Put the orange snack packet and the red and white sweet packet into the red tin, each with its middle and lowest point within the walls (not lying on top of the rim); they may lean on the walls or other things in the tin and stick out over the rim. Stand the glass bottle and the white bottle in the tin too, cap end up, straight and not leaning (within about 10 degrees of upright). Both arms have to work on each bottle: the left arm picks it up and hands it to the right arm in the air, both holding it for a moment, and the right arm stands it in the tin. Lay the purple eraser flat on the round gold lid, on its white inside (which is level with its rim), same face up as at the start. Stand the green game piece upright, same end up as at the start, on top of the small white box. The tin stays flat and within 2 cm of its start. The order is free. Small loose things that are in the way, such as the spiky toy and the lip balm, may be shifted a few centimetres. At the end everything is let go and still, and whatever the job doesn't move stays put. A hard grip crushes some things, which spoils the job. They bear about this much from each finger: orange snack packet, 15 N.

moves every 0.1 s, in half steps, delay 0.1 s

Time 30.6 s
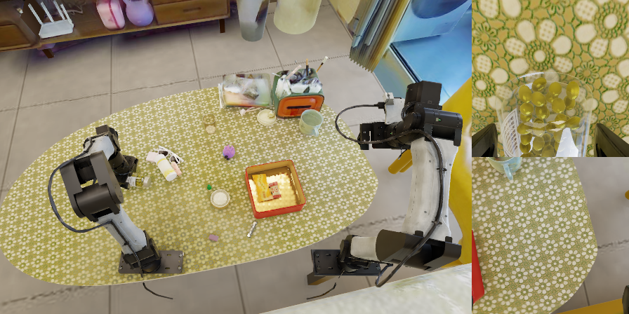C561 R596671354503589545600497499097 L397743357498600500519500598064

R500500500500500500486 L502500501501500498486
R500500500500500500486 L500500500501500498486
R500500500500500500486 L500500500501500498486
R500500500500500500486 L502500501500500500486
R500500500500500500486 L502500501500500500486
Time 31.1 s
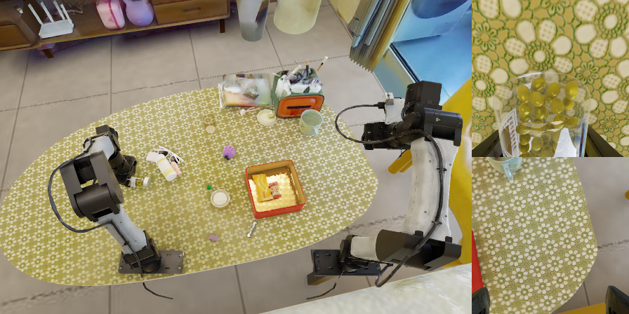C561 R596671354503589545600497499073 L397743357498600500519500598047

R500500500500500500492 L502500501501500498493
L500500500500500500493
L502500501500500500493
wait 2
R470506498504490495500 L501472498
R442512494509480491500 L501442498
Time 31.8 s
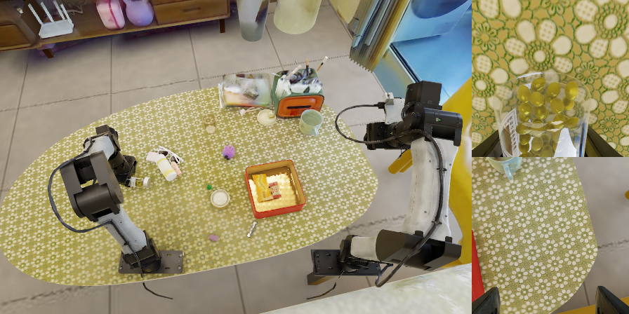C561 R596671354503589545600497500063 L397743357498600500519500598046

R404518490515466485500 L515404500502504495490
R391514489523462482500 L526370505509506491490
R378512494530460481500 L575374509516518474490
R373514501534460482500 L624400502516528459490
R366516506538460484500 L665432497514540443490
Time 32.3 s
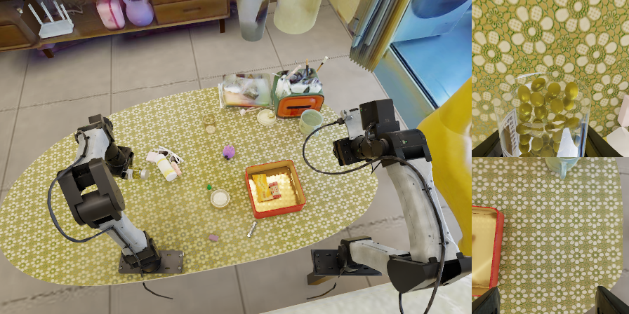C561 R572676350495586551594487531063 L401729359503600504522495598046

R364516510541462486500 L678446498513542436490
R359512512545462492500 L678446502516542430490
R356508513548464495500 L678444502516540428490
R353504516549464502500 L681442501514540428490
R349502516548464506500 L681440501513540427490
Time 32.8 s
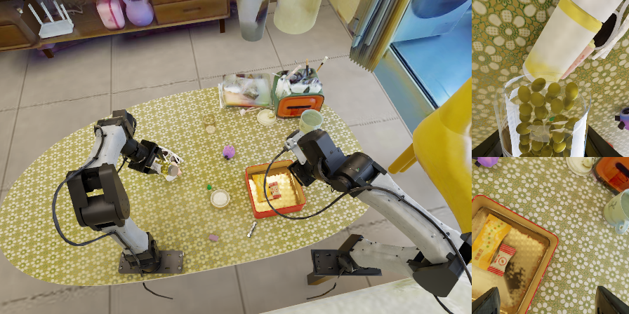C561 R541684346481576562574470560063 L433722360540592505541478589046

R341506517547462508500 L674444503508536427490
R334506514546460509500 L666446506506534428490
R338502511544460515500 L643448513505528434490
R340496510542460519500 L625444518509524440490
R358488509539464521500 L598444521510518448490
